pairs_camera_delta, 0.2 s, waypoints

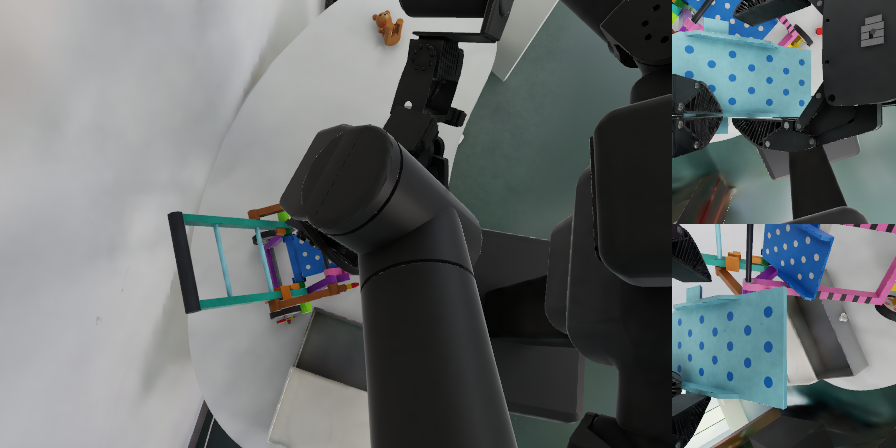R 77 18 653, -24 90 37, 80 40 -45, 96. L 88 43 607, 36 28 89, 80 39 -45, 4. Camera 963, 0 -24 -97

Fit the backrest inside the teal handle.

R: position x=+5 y=-30 z=-39 rotation rx=+0.1 ry=+0.6 rz=+0.5 grip=+1 | L: position x=-1 y=+0 z=+0 rotation rx=+0.6 ry=+0.2 rz=-0.1 grip=-4
